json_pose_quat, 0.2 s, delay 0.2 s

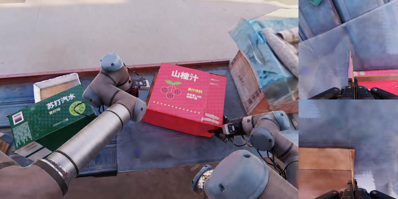R 359 -303 91, 19 63 -76, -95 31 2, 3. L 489 53 160, -10 -24 -97, 92 -39 0, 3. Camera 60 25 995, 48 -4 -87, -8 -100 0
{"right": {"position": [0.359, -0.303, 0.091], "rotation": [0.279, -0.547, 0.761, 0.210], "gripper": 0.003}, "left": {"position": [0.489, 0.053, 0.160], "rotation": [0.072, 0.827, 0.547, -0.111], "gripper": 0.003}}

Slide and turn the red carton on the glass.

{"right": {"position": [0.365, -0.314, 0.089], "rotation": [0.281, -0.551, 0.757, 0.209], "gripper": 0.000}, "left": {"position": [0.484, 0.048, 0.157], "rotation": [0.077, 0.804, 0.580, -0.107], "gripper": 0.000}}
